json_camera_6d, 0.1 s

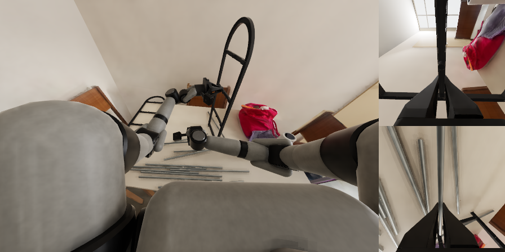R 20 94 643, -3 48 88, -8 -87 48, 8. L 162 -191 548, 99 -9 10, -1 69 72, 12. Base. Camera 599, 2 -69 -72
{"right": {"position": [0.020, 0.094, 0.643], "rotation": [-0.996, 0.057, -0.069, -0.083, -0.874, 0.478], "gripper": 0.008}, "left": {"position": [0.162, -0.191, 0.548], "rotation": [0.137, 0.719, -0.682, -0.010, 0.689, 0.725], "gripper": 0.012}, "base": [0.000, 0.000, 0.000]}

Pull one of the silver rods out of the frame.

{"right": {"position": [0.023, 0.110, 0.624], "rotation": [-0.990, 0.099, -0.100, -0.137, -0.843, 0.520], "gripper": 0.000}, "left": {"position": [0.161, -0.195, 0.543], "rotation": [0.137, 0.711, -0.690, -0.003, 0.697, 0.717], "gripper": 0.000}, "base": [0.000, 0.000, -0.001]}
